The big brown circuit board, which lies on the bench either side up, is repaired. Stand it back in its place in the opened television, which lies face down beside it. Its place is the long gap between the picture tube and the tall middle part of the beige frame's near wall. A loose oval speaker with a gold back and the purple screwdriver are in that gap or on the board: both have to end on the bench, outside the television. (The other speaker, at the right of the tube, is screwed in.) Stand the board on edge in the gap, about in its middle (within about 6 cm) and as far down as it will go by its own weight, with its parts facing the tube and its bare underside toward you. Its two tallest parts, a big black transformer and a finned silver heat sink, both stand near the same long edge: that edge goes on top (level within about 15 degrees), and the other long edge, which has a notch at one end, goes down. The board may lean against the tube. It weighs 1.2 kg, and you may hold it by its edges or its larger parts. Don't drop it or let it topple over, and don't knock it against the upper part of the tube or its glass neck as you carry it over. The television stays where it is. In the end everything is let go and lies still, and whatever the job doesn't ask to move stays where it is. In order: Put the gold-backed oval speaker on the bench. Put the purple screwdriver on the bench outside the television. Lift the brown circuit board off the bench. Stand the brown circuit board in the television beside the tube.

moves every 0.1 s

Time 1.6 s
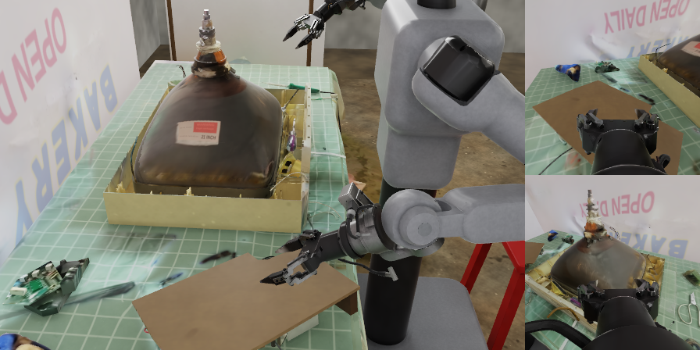C532 R521631657426558466460501591088e647599626 L501669438423558527534501594088e650623426

R500502491502497498460 L500498498497502501468
R500504483505495496460 L501497497494505502468
R500507471507492493460 L502496495491507503476e502480481
R500508464509490492472e502474504 L502496493489508503494e502477480
R500507467507490494483e502473504 L503498493490507502500
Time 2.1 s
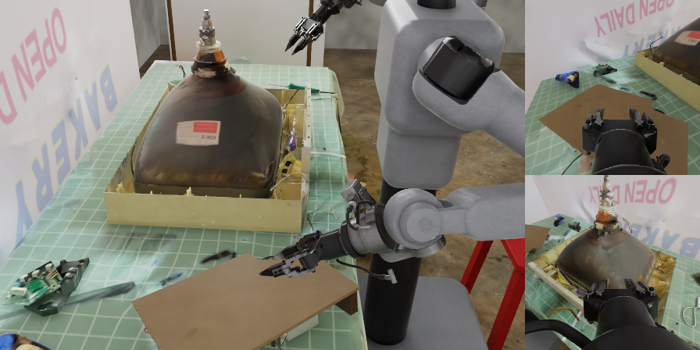C532 R521634647435568465450497586035e647593627 L501666437423558527543515589057e650617420

R501509467507490494492 L502497494491507503500
R501512467507490493500 L502497493490508503500
R500510466507489494500 L502497493491507502500
R500510466506489495500e495481506 L502497493491507503500
R501512464507489494500e493478507 L502497493490508503500
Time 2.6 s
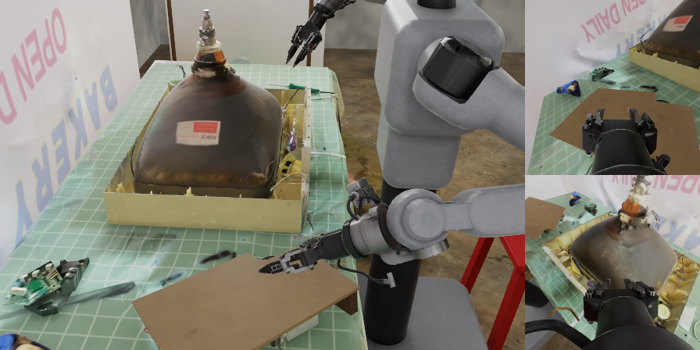C532 R521639631449578464435493576030e645586630 L502664434423557528553532579057e650612416

R502512465507489494500 L503498492491507503500
R501512465506489495500 L502497493491507503500
R501513465506489495500 L502499492490507503500
R501514464506488495500 L502498493490508503500
R501514464505488495500e482489512 L502498493491508502500
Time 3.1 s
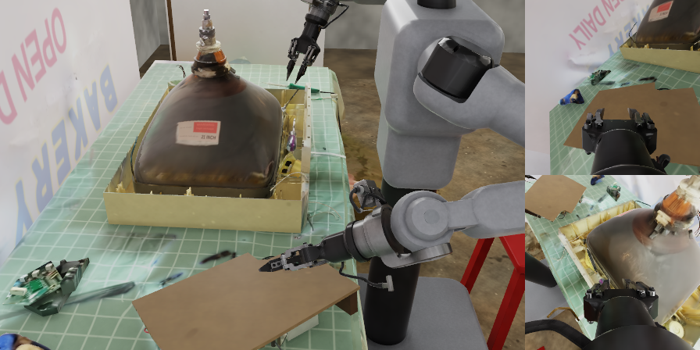C532 R522646614464586465421492561030e639580635 L502663431423557529560548564057e650607413

R501515464505488495500e480490513 L502498492491508502500
R502515464506488495500 L502498492491508503500
R501509477503493498500 L502500494495504502500
R501509478503492498500 L501501494495504502500
R501514473504490497500 L501500494493507503500
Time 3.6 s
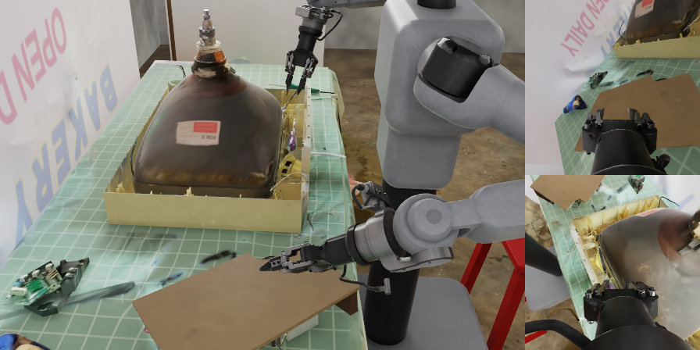C532 R521652601474591467412492547030e630578640 L503662428424557531564558550057e650605411

R502516463504488496500 L502499492491507503500
R503511476502492497500 L502500494494504501500
R502512477502492498500 L501500495495505501500
R501516473503490498500 L501500494493507503500
R503519465502488497500 L502500491492508503500
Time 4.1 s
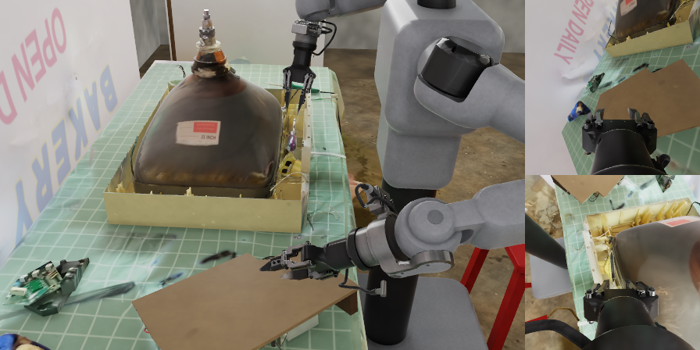C532 R521659587484593468405494531030e618578645 L503661426425557533566567535057e649603409

R503513476501492498500 L502500494495505502500
R502505490501497499500 L502501492493507503500
L502501490490511504500
Re501506500 L502502486488513505500
Re501506500 L502502485488514505500
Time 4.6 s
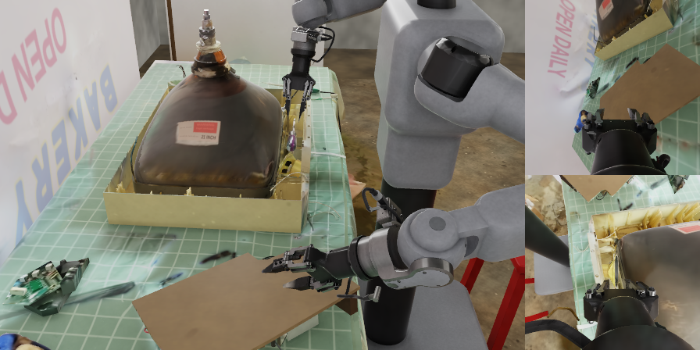C532 R522661583487594468404495526030e612579647 L504662422427558538565575511057e647602407

L502504485489513505500
L501503484490513506500
L501505485491515506500
L500506483492515506500e486495483
L500508482493515506500e479468469
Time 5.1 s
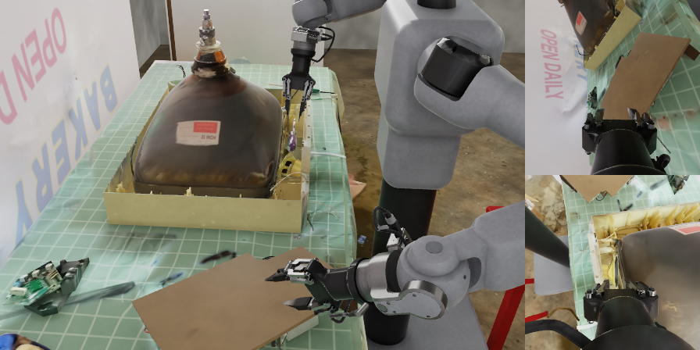C532 R522661583487594468404495526030e612579647 L505663415432556547554582481057e641600400

L504512483493516504500
L507517483494516503500
L509519483494517502500e448438461
L509521481495516501500e449460470
L506518482497514501500
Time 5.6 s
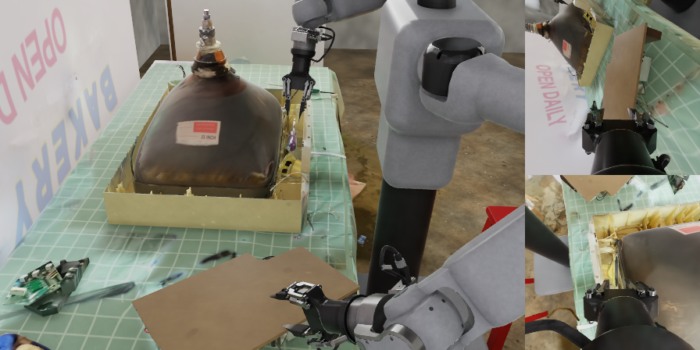C532 R522661583487594468404495526030e612579647 L506669409443555561537584460057e620574382

L505514485498510501500
L503511488499508500500
L503510491501506500500
L502510492501505499500
L503509493500504499500
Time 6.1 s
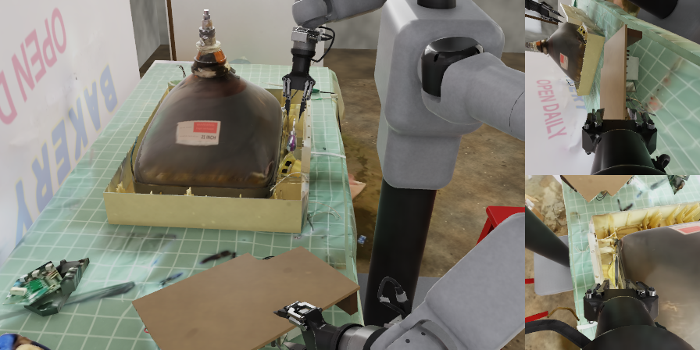C532 R522661583487594468404495526030e612579647 L507673404451554568531584456057e607573377

L503507495500504500500
L503506495501504500500
L502507494501504500500
L500506495500503500500
L500504496
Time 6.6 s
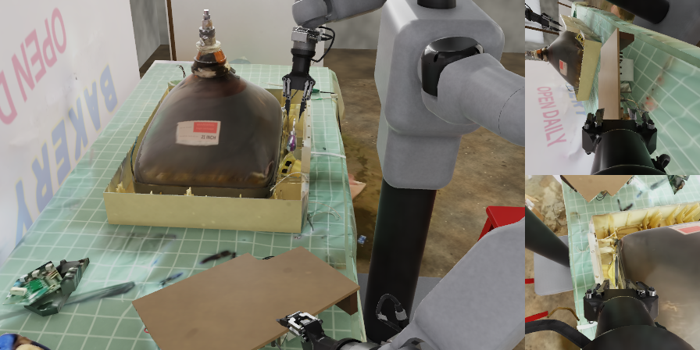C532 R522661583487594468404495526030e612579647 L508676402455553572528585455057e601573376

hold
hold
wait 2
R499508498499500499500
R497516495499499498500
R496527492499499497500
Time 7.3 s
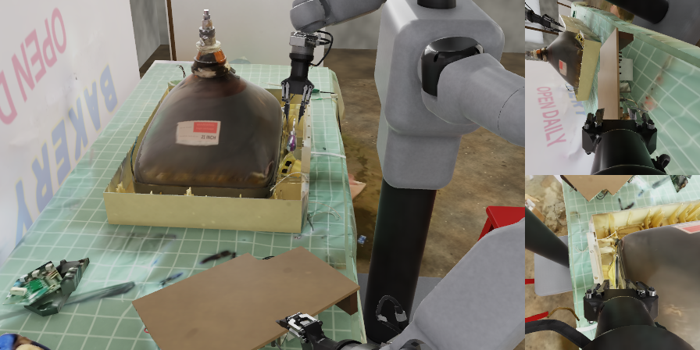C532 R521665581488594468403497526030e609579648 L508676402455553572527585454057e601574375

R495533490500500497500
R499525492
R499525492500500498500
R496530491499500498500
R499523494
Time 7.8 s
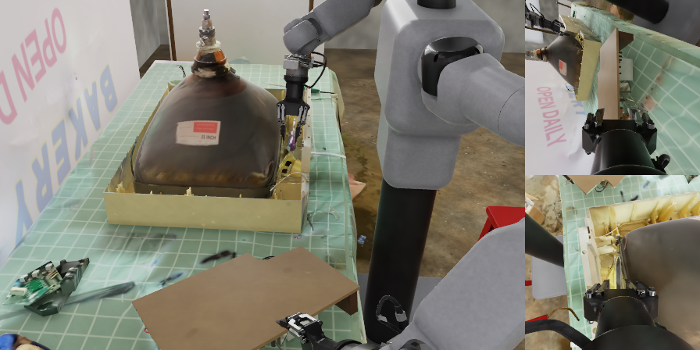C532 R519678577491594467403500525030e598579649 L508676402455553572527585454057e601574375

R499516497
R498516495
R500516495
R500513496
R501508498500500499470
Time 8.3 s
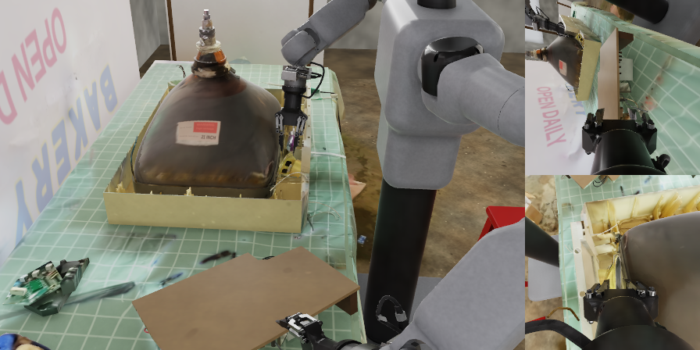C532 R518685575491594467403500525025e592580650 L508676402455553572527585454057e601574375

R502504499500500499470
R501501500500500499480
R500501500500500500494
R500501500500500500494
R500501500500500500494
R500496500
R499490500500500501494
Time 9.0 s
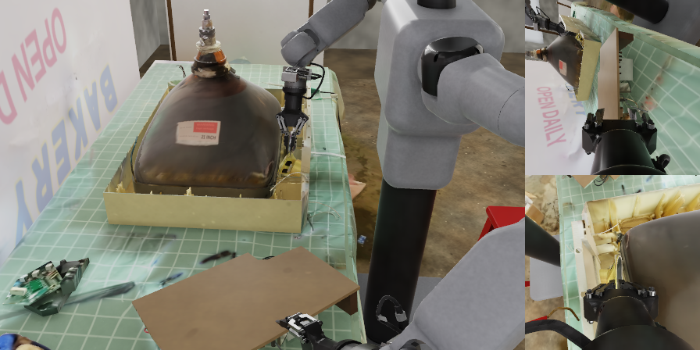C532 R519685575492594467403501525006e592580650 L508676402455553572527585454057e601574375

R497481500500500503494
R496475499500500505494
R495469500500500504494
R494466500
R491461502
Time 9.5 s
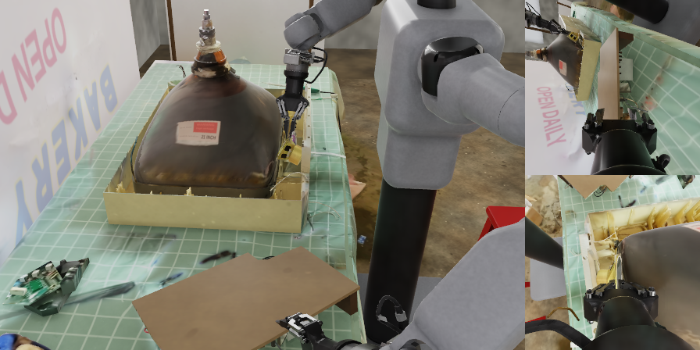C532 R518672575489594468403498526006e599579649 L508676402455553572527585454057e601574375

R492459504
R493452506
R494446508
R495443509500500503494
R495443509500500503494
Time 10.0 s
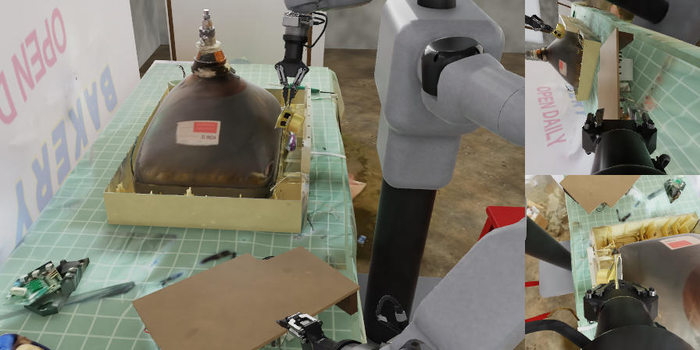C532 R517648579489594467403498525006e604580649 L508676402455553572527585454057e601574375

R496466506
R495487503
R499499501
hold
R499499501
R499499501
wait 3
R506497509501500501494
R514495517502499502494
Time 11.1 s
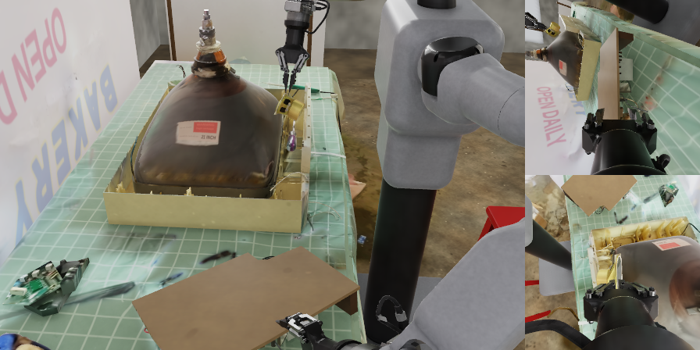C532 R518641582487594468403495525006e608581648 L508676402455553572527585454057e601574375

R521493522503498504494
R524494523504497504494
R525494524504498504494
R515496513502499502494e528491490
R516498513502498503494e532486486
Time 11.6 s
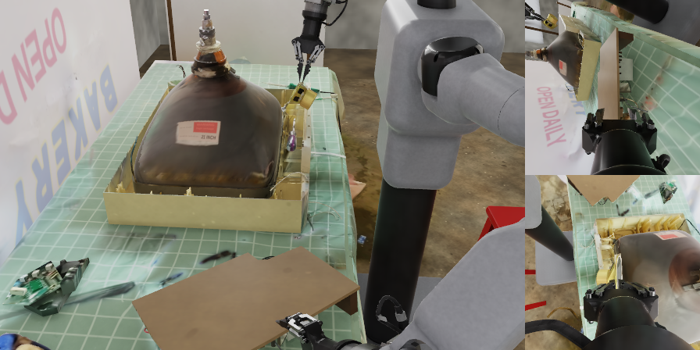C532 R527638592482594472403488523006e625582643 L508676402455553572527585454057e601574375

R524500519504497503494
R529500524504498504494
R518500513502498503494
R518503512503499503494e532484477
R525505515504497504494e541480467
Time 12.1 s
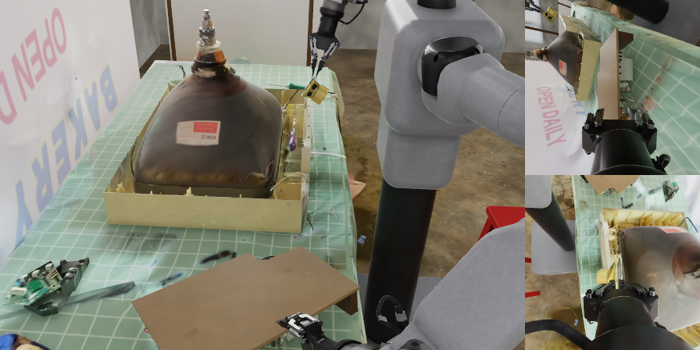C532 R538638602476594478404479517006e645579630 L508676402455553572527585454057e601574375

R532507520505497504494
R518504511503498502494
R514513508502499502494
R517522511503498503494e524491471
R522526513503498503494e527492465
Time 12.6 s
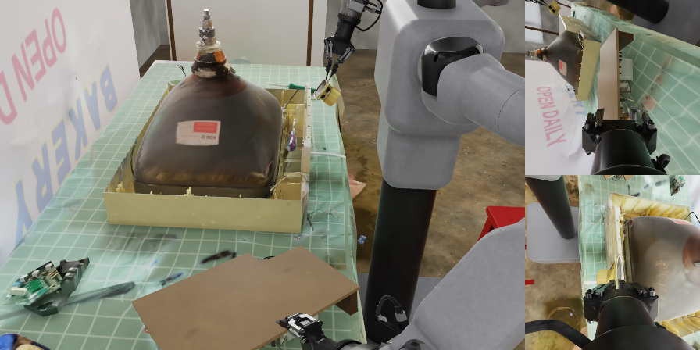C532 R549645611470594483405472512006e660576615 L508676402455553572527585454057e601574375

R515531508502498502494
R507535504
R503537501500499501494
R502522501
R501522499e500515501
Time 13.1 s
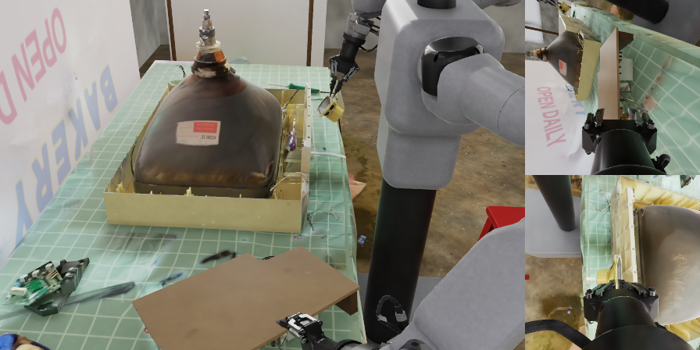C532 R552660614469594486405470510006e663576610 L508676402455553572527585454057e601574375

R498530502e498518504
R497536500
R499522499
R500523500500499500494
R497531502
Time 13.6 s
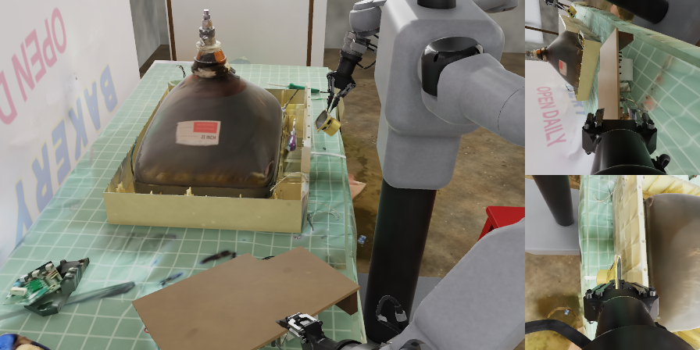C532 R550674615468594486405469509006e661581613 L508676402455553572527585454057e601574375

R499537500
R500523500e496507505
R499519500500500500494e497507504
R497523501
R497523499
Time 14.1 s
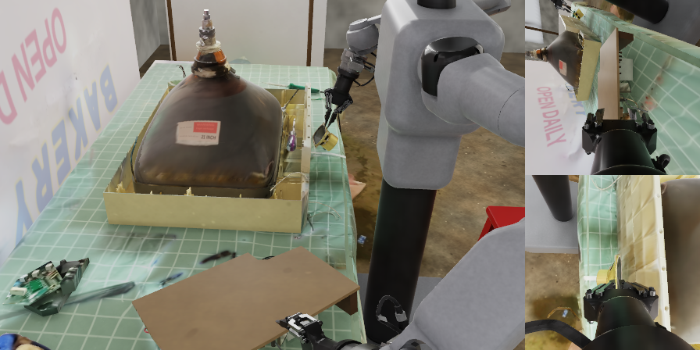C532 R550687616468594486405469509006e658584617 L508676402455553572527585454057e601574375

R497519499
R497510499499500501527
R500504499499500500527
R501501499500500500522
R501501499500500500507
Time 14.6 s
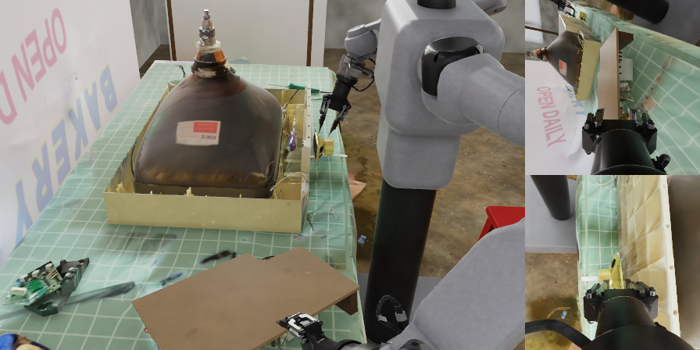C532 R549690616467593486406468509031e657585619 L508676402455553572527585454057e601574375

hold
R501500498
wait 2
R504489500
R508479502
R510461504501500499500
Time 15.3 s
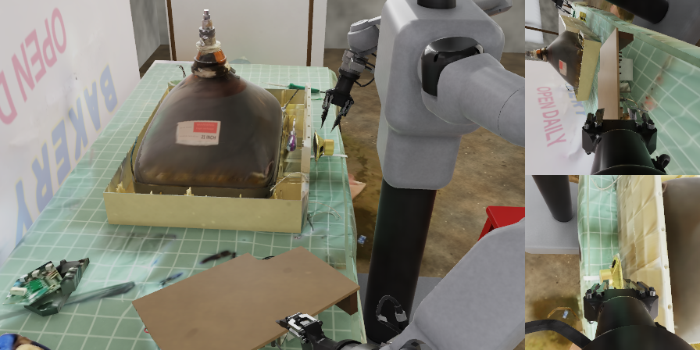C532 R550686616467593485406469509032e659584617 L508676402455553572527585454057e601574375

R511449504501500498500
R504443501502499496500
R499443498503499494500
R482449497504499492500
R468456498504500489500
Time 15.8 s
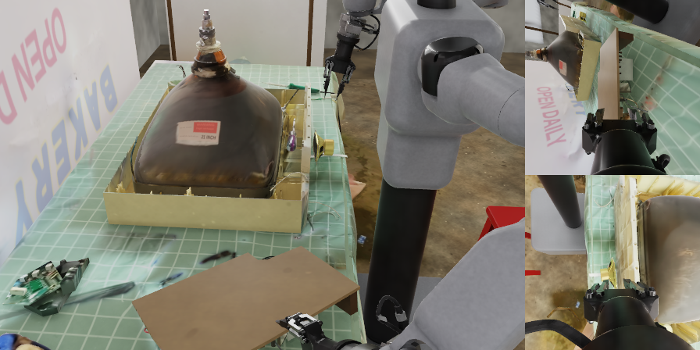C532 R552660616478597488403479510032e658578617 L508676402455553572527585454057e601574375

R461472500503499490500
R461486505503499492500e437491548
R464494507503500492500e438493539
R478496505502500495500
R479506504501501495500
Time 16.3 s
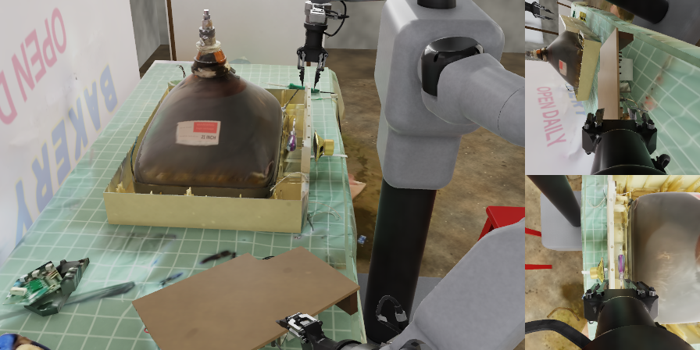C532 R534652617493599492401494508032e627576641 L508676402455553572527585454057e601574375

R474515503502501493500
R471518502502500493500
R483512503501501495500
R492514502500501497500
R496517500500501498500
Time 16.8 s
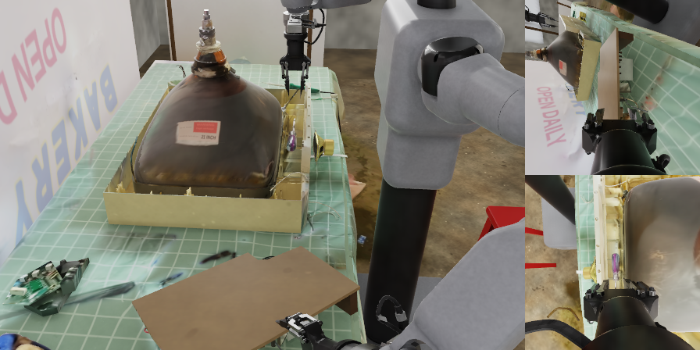C532 R525660617502600494400502509032e610577647 L508676402455553572527585454057e601574375

R497517499501500498500
R497514500
R498511500500500498500
R499509500e493506501
R498508500
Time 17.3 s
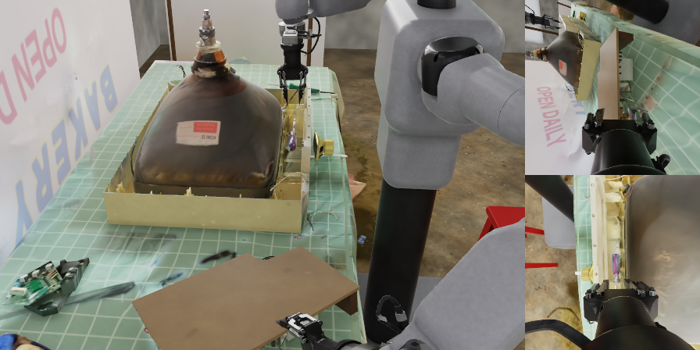C532 R524666616505600494400505508032e606578648 L508676402455553572527585454057e601574375

R497506500
R497506501501501500500
R498506501
R499505500
R499503501
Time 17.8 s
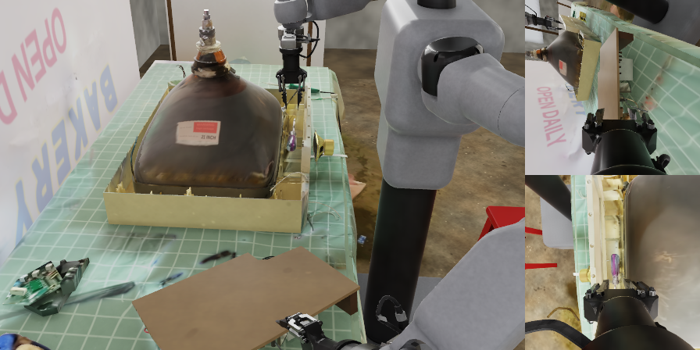C532 R523668616505600495401505509032e604579649 L508676402455553572527585454057e601574375

R499501501
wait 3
R500503500
R500506499
R501506498
R500506498
